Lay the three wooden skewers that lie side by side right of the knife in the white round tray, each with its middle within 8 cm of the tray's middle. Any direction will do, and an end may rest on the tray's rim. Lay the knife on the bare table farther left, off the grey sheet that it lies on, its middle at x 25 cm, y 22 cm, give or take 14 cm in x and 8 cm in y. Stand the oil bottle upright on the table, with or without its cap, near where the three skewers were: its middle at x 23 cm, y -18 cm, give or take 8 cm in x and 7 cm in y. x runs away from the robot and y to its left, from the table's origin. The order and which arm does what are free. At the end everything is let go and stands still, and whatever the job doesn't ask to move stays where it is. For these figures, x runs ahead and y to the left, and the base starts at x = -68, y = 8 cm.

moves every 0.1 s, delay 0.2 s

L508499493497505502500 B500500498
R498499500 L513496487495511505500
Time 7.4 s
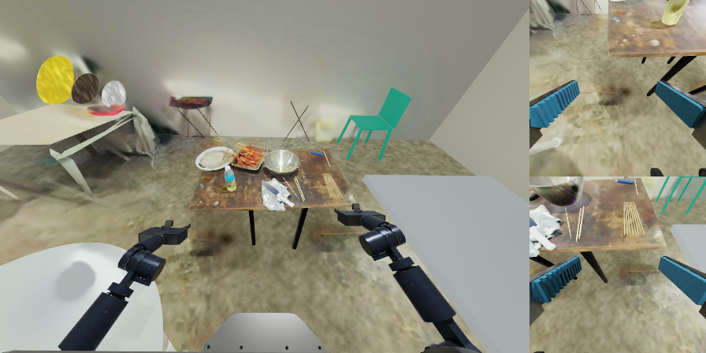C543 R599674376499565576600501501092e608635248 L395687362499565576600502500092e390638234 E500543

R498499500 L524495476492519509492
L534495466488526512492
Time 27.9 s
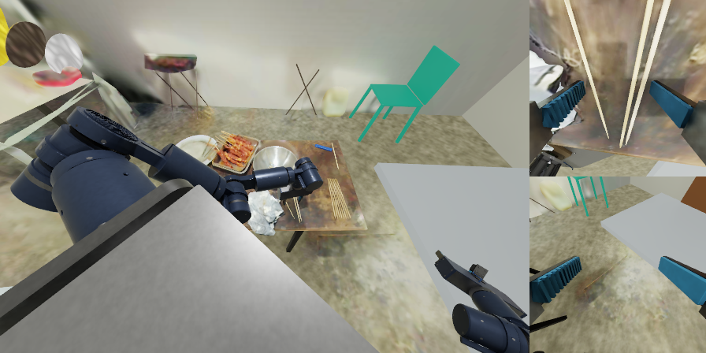C555 R675670275548565558577501436092e598631174 L539702349499600500597501523078e478615318 E541556

L499501500500499500500
L498501500500498499500
L495501499500499499484
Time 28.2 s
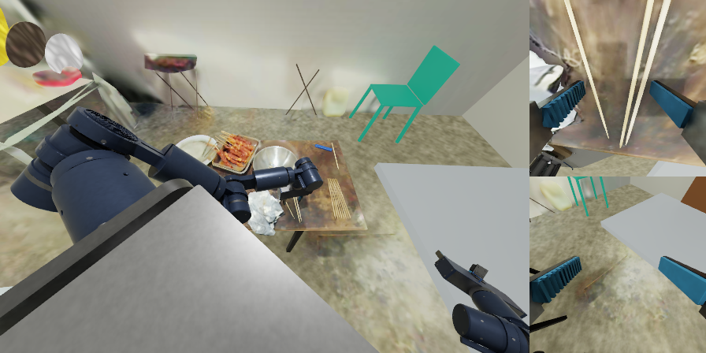C555 R675670275548565558577501436092e598631173 L539702349499600500597501524078e478615318 E541556

L493501498500500500484
L493501498500500500481
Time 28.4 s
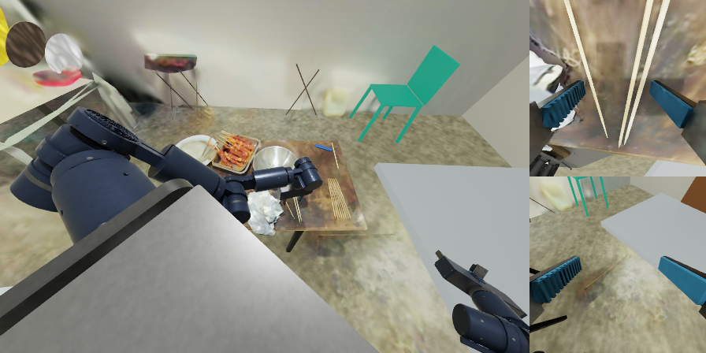C555 R675670275548565558577501436092e598631173 L538702349500600500597499525068e477616317 E541556

L493501498500500500485e489507505
L492501498500500500481e489507506
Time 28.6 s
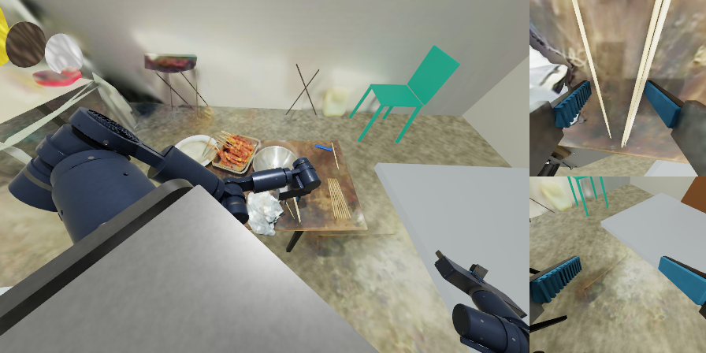C555 R675670275548565558577501436092e598631173 L537702349501600500597499525054e475617317 E541556

L491501499500500501484
L492501498500499501481
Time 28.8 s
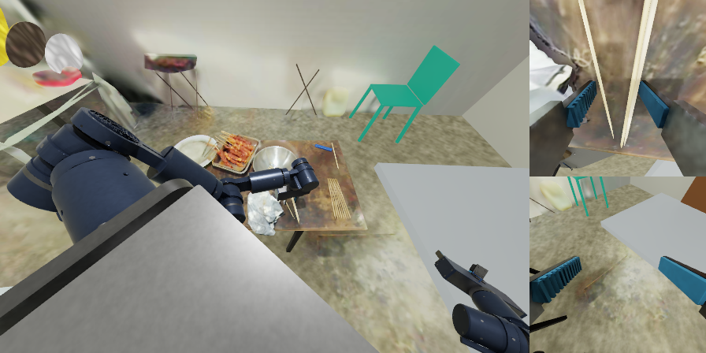C555 R675670275548565558577501436092e598631174 L536702348501600501597499525041e474619317 E541556

L493501498500500500484
L496501498500500500494
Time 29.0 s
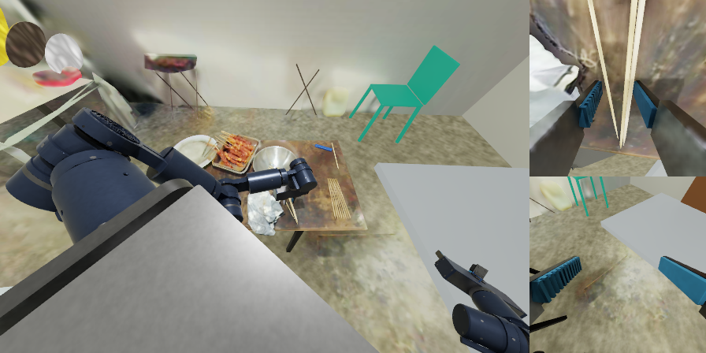C555 R675670275548565558577501436092e598631173 L534702348500600500597500525032e472619317 E541556

hold
hold
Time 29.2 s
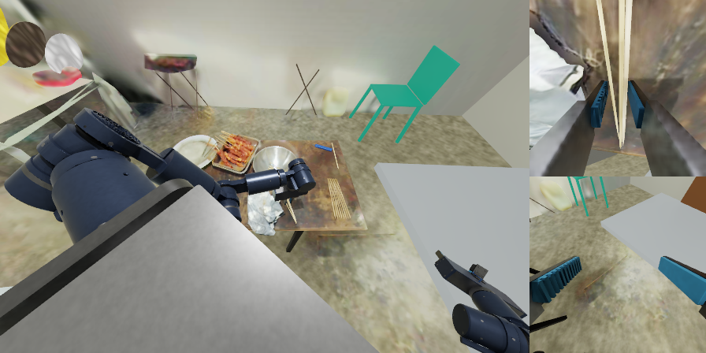C555 R675670275548565558577501436092e598631174 L533702348500600500597500525023e471620317 E541556

hold
hold
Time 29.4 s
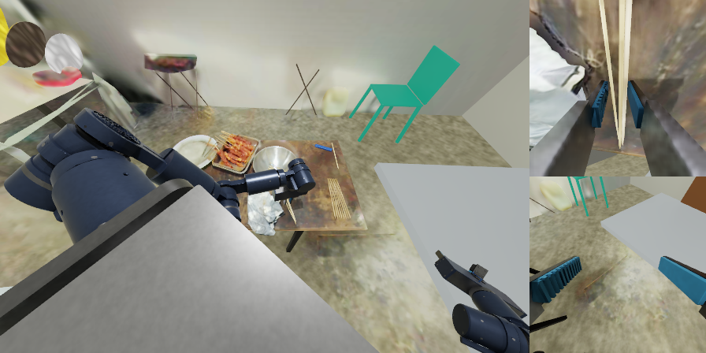C555 R675670275548565558577501436092e598631173 L533702348500600501597500525023e471620317 E541556

L500501500
L500501500500500500487
L500501500500500500487
L500501500500500500495
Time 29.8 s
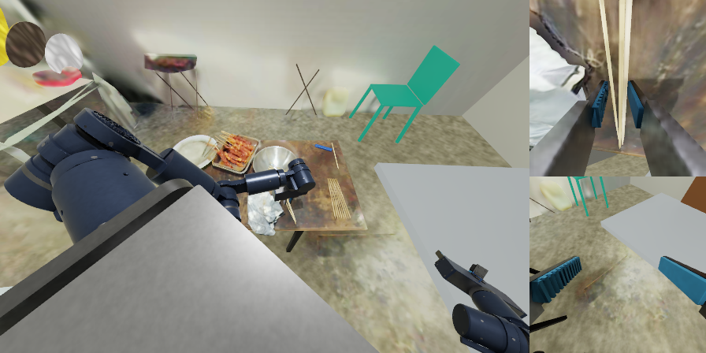C555 R675670275548565558577501436092e598631174 L533702348500600501597500525019e471620317 E541556

hold
hold
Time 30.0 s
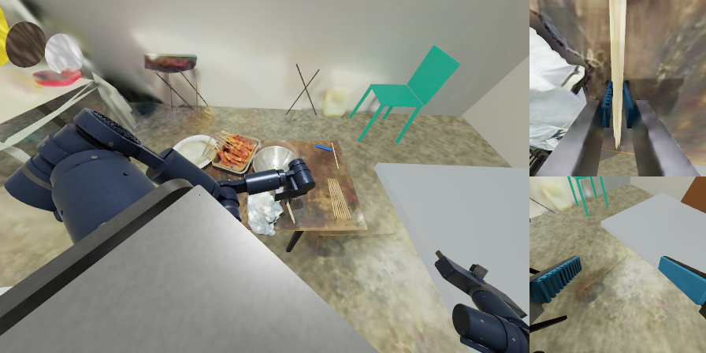C555 R675670275548565558577501436092e598631173 L533702348500600501597500525012e471620317 E541556

hold
L500494499
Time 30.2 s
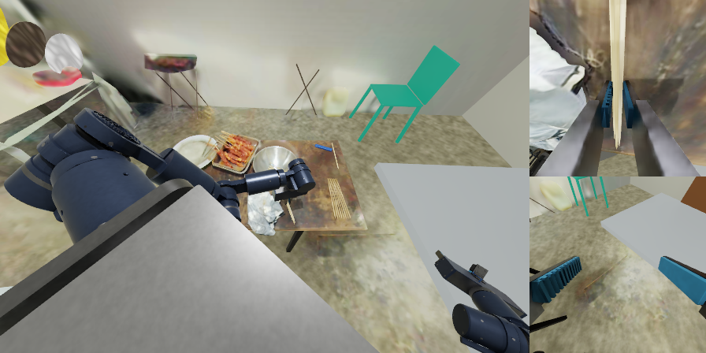C555 R675670275548565558577501436092e598631173 L533702348500600501597500525012e471620317 E541556

L501487499
L502486496500506500500
L504488492500511500500e497501505
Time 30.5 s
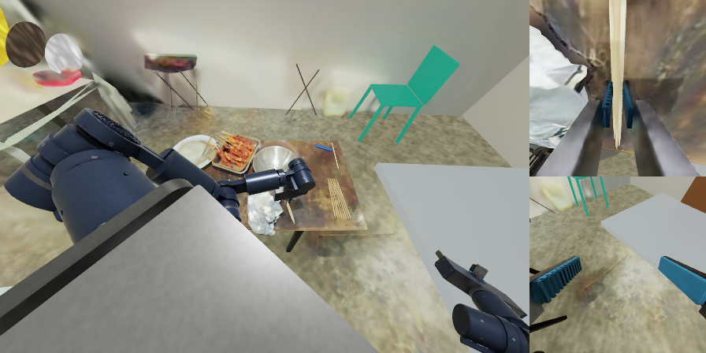C555 R675670275548565558577501436092e598631173 L533700348500600500597500525012e471621316 E541556

L504492493500509500500e497500506
L502495496500507500500
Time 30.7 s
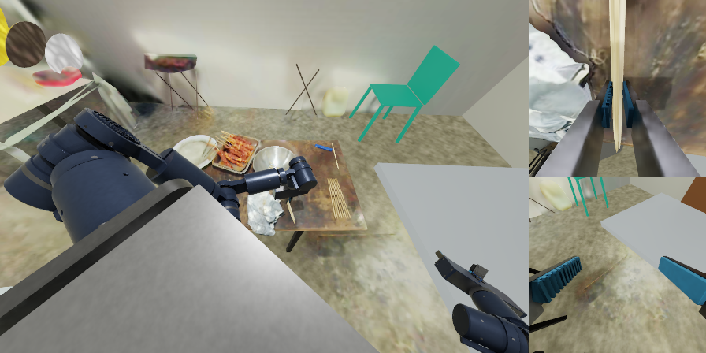C555 R675670275548565558577501436092e598631173 L534697346500600501599500517012e471621317 E541556

L501497498500504500500
hold
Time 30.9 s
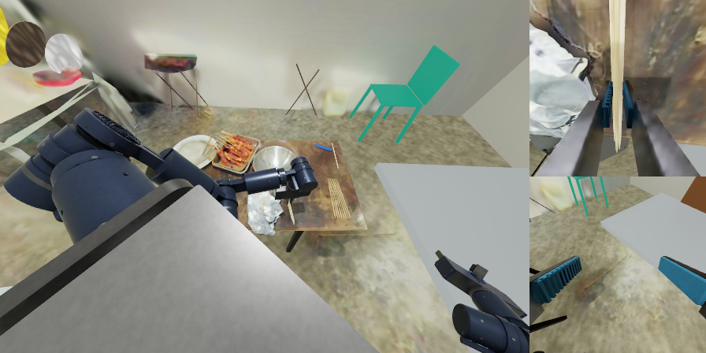C555 R675670275548565558577501436092e598631173 L534696345500600500599500512012e471621318 E541556

hold
hold
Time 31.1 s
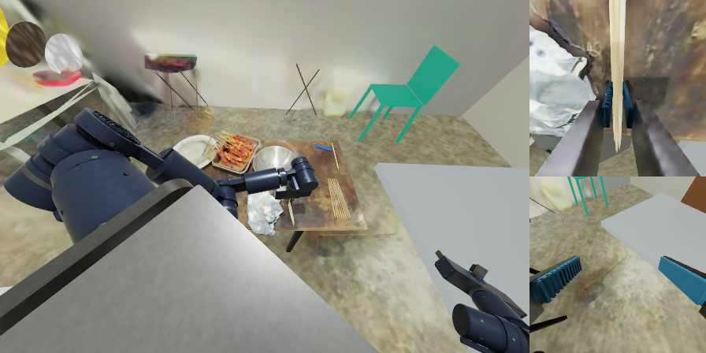C555 R675670275548565558577501436092e598631173 L534695344500600501599500511012e471621318 E541556

L503496494500507500500
L507492489501514500500
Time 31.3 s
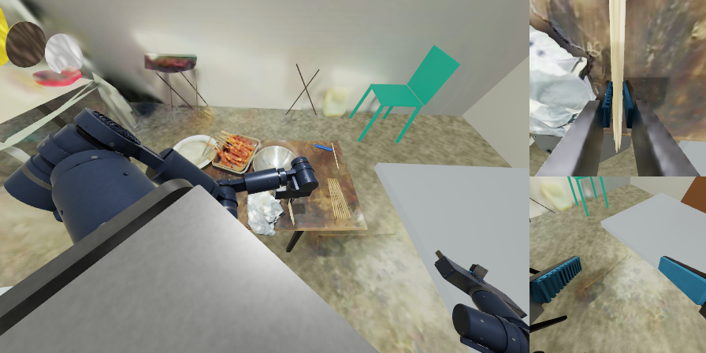C555 R675670275548565558577501436092e598631173 L534695344500600501599500511012e471621318 E541556

L510485484501523500500
L512479480501531500500
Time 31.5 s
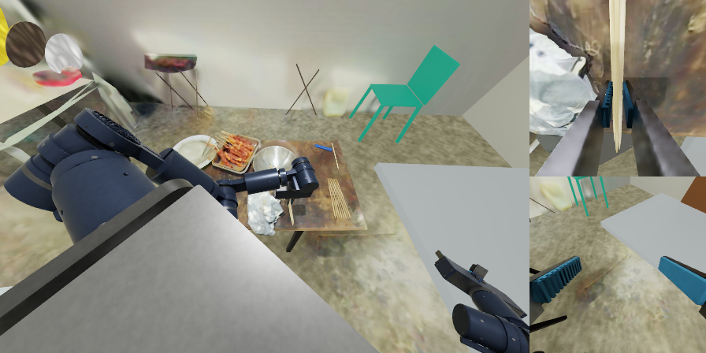C555 R675670275548565558577501436092e598631173 L536694343500600502600500501012e471620318 E541556

L510465484501521500500
L506452489500509500500
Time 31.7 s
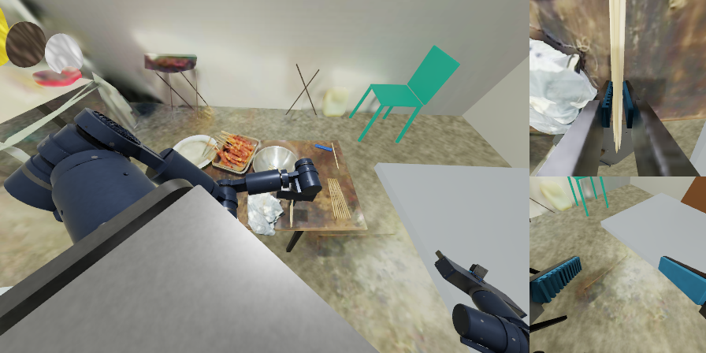C555 R675670275548565558577501436092e598631173 L538689338500600502597500477012e472620318 E541556

L492447502
L479448513500499500500
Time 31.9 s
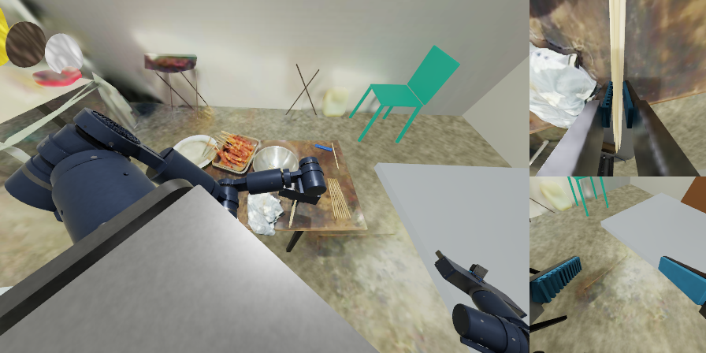C555 R675670275548565558577501436092e598631173 L539682336500600502596500471012e474619318 E541556

L461468526e481506520
L450486533501497500500e467512523
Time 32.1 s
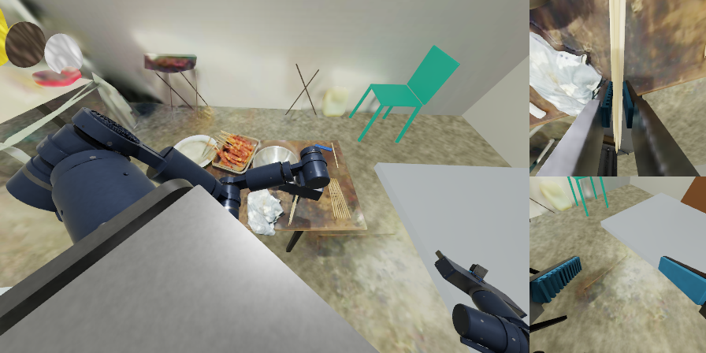C555 R675670275549565558577501436092e598631173 L535668338500600502595500470012e473618321 E541556

L444497536501496500500
L444500535500497500500
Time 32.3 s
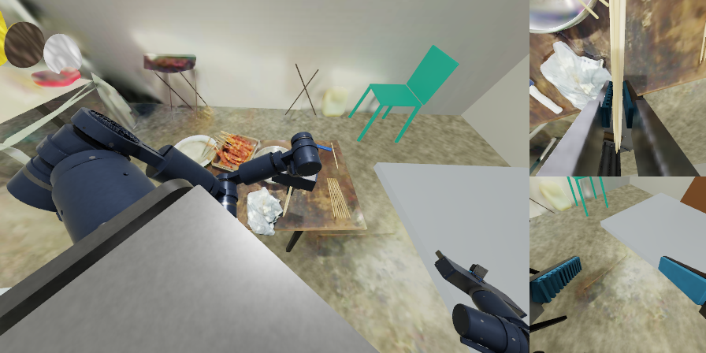C555 R675670275549565558577501436092e598631173 L528664343501600502596500471012e470619324 E541556

L443500535500497501500
L444500536500497501500
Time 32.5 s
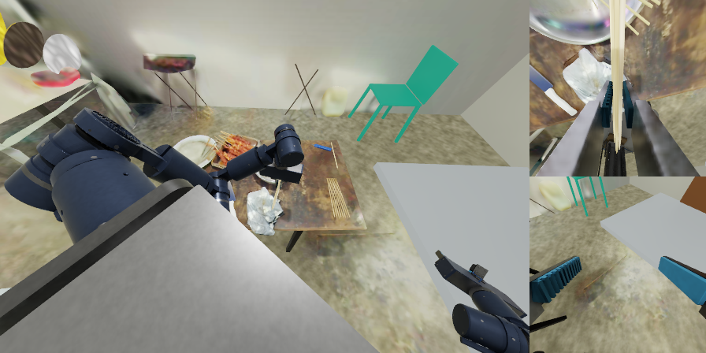C555 R675670275548565558577501436092e598631174 L513664353501600503596500474012e459622328 E541556

L444500536500497500500
L444500535500497500500
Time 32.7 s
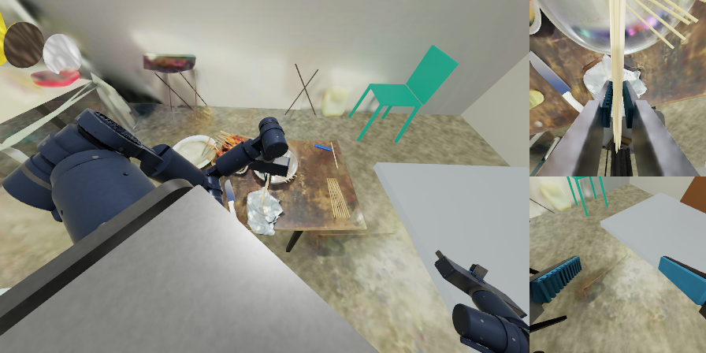C555 R675670275548565558577501436092e598631173 L501664360500600503597500476012e451624332 E541556

L444501535500497500500
L445501535500497500500
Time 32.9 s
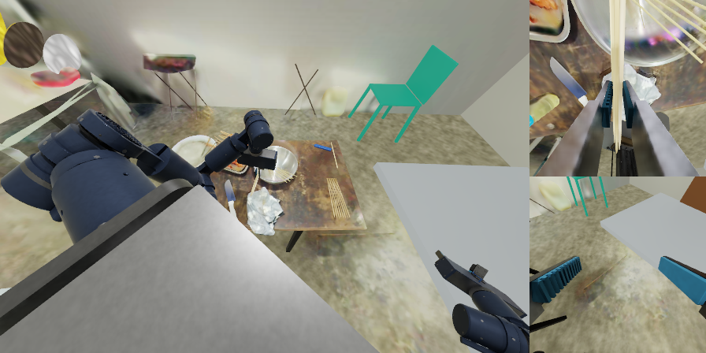C555 R675670275548565558577501436092e598631173 L490664368501600502597500477012e442624335 E541556

L445501535500497500500e454491515
L444501536501497500500e453489514
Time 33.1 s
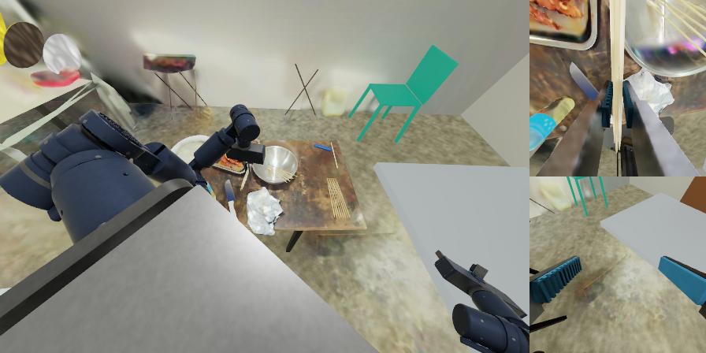C555 R675670275548565558577501436092e598631173 L481664374501600502598500479012e435624337 E541556

L444502536501497501500
L444503535500496501500
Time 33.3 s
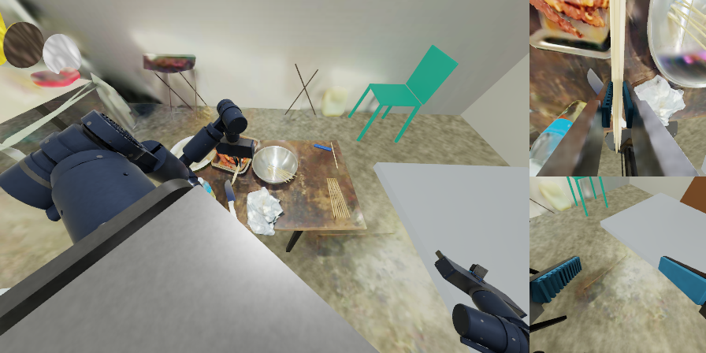C555 R675670275548565558577501436092e598631174 L466664383501600503598499481012e424622340 E541556

L445503535500496500500
L445503535500496500500
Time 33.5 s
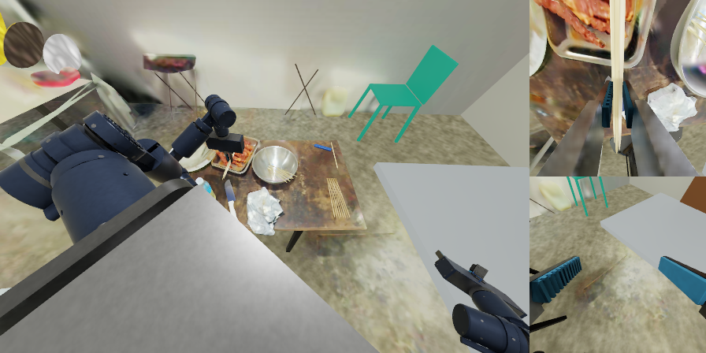C555 R675670275548565558577501436092e598631173 L454665391500600503599500483012e416619342 E541556

L445504535500496500500
L445505536501496500500
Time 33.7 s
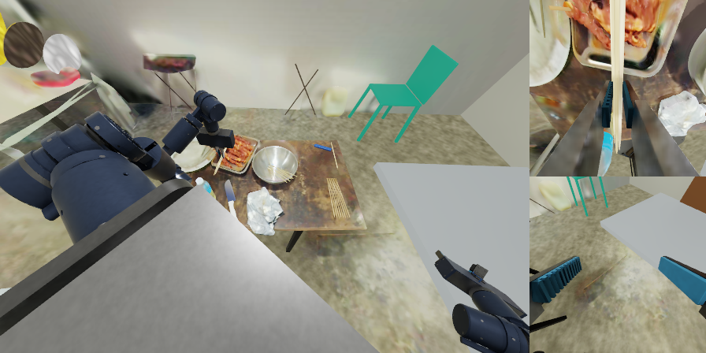C555 R675670275548565558577501436092e598631173 L446665396500600503599500485011e411617343 E541556

L445506536501496500500
L445507535500497500500
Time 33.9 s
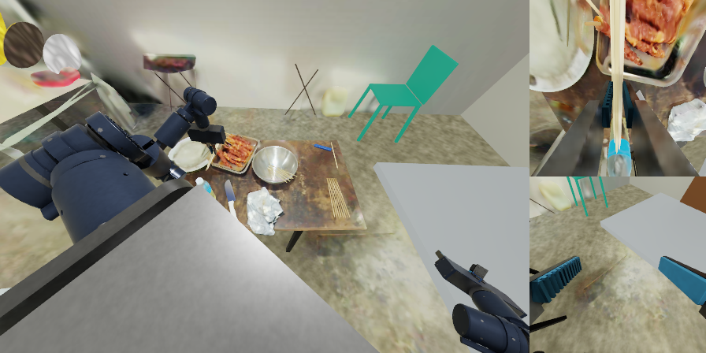C555 R675670275548565558577501436092e598631173 L431667406500600503599500488011e404612345 E541556

L445508535500497500500
L446507536501496500500
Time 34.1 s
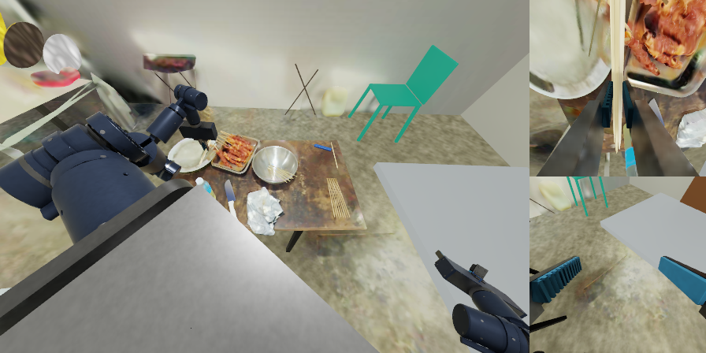C555 R675670275548565558577501436092e598631173 L422668411500600503599500490011e401609347 E541556

L449515534501496500500
L451523533501496500500
